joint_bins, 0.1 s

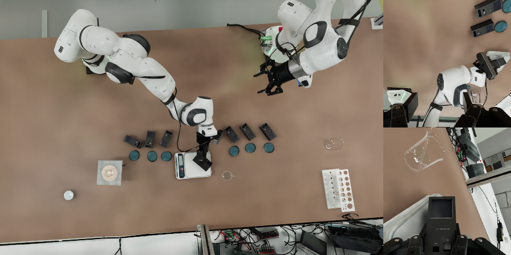R joints 58 55 -10 -81 -85 138 59, 613 24 73, 88 -8 -46, 40 -37 84, 41. L joints -40 -50 11 -155 -25 126 -119, 295 269 410, 9 -61 -79, 99 15 0, 68. Camera 584 -39 1525, -11 1 -99, 7 100 0

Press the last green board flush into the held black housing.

123 126 130 126 131 137 127 3 128 128 128 128 128 128 128 199
